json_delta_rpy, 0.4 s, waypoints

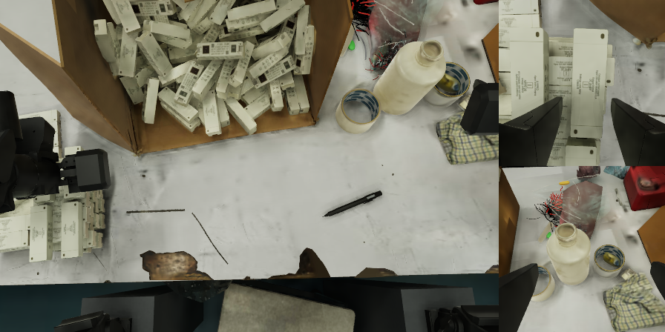R 350 -316 297, 79 -1 -62, -2 -100 -1, 86. L 275 361 149, 23 3 -97, 11 -99 0, 38. Camera 113 55 769, 27 -1 -96, -3 -100 0

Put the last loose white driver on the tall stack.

{"right": {"position": {"x": 0.2, "y": 0.0, "z": 0.5}, "rotation": {"roll": 0.0, "pitch": -0.1, "yaw": 0.0}}, "left": {"position": {"x": -46.8, "y": 13.3, "z": 54.4}, "rotation": {"roll": 0.1, "pitch": 0.1, "yaw": 0.5}, "grip": 0.84}}
